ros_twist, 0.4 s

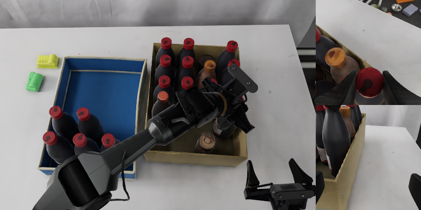R 180 -294 166, 97 2 -26, 3 -100 2, 100. L 332 -219 221, 40 -60 -69, -84 -54 -1, 30. Camera -3 0 865, 46 -2 -89, -2 -100 1

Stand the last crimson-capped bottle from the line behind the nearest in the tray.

right_twist: {linear: {x: 0.000, y: 0.000, z: 0.000}, angular: {x: 0.00, y: 0.00, z: 0.00}}
right_gripper: {position: 0.100}
left_twist: {linear: {x: -0.001, y: 0.008, z: 0.028}, angular: {x: 0.00, y: 0.00, z: 0.02}}
left_gripper: {position: 0.000}
